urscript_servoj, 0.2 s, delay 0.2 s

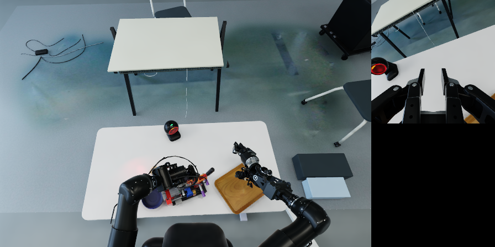R joints 74 -55 -7 91 132 6 17, 532 -284 241, 82 19 -54, -6 -91 -41, 29. L joints -107 -6 38 -71 67 -47 -14, 336 37 120, 0 0 -100, -94 -33 0, 40. Camera 79 -10 1292, 49 1 -87, -1 -100 -2
servoj([1.2912, -0.9556, -0.1225, 1.5921, 2.3098, 0.1020, 0.2993]) # right
rq_move(170) # right
servoj([-1.8589, -0.1123, 0.6606, -1.2368, 1.1610, -0.8132, -0.2491]) # left
rq_move(139) # left

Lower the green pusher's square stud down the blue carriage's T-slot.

rq_move(167) # right
servoj([-1.8271, -0.1269, 0.6670, -1.2206, 1.1665, -0.7997, -0.2356]) # left
rq_move(255) # left
